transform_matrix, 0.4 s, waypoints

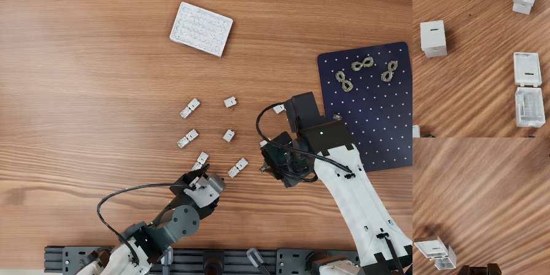R 231 -119 57, -28 34 -90, -82 -57 4, 10. L 207 8 41, 59 -57 -58, -69 -72 0, 34. Camera 294 17 894, 0 1 -100, 2 -100 -1
right matrix: 0.500 -0.819 -0.280 0.231 -0.747 -0.572 0.339 -0.119 -0.438 0.040 -0.898 0.057; gripper: 0.010
left matrix: 0.417 -0.693 0.589 0.207 -0.398 -0.721 -0.567 0.008 0.817 0.002 -0.576 0.041; gripper: 0.034

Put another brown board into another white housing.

right matrix: 0.651 -0.694 -0.306 0.221 -0.633 -0.720 0.286 -0.061 -0.419 0.008 -0.908 0.048; gripper: 0.006
left matrix: 0.410 -0.703 0.580 0.192 -0.408 -0.711 -0.573 -0.014 0.816 -0.001 -0.579 0.029; gripper: 0.033
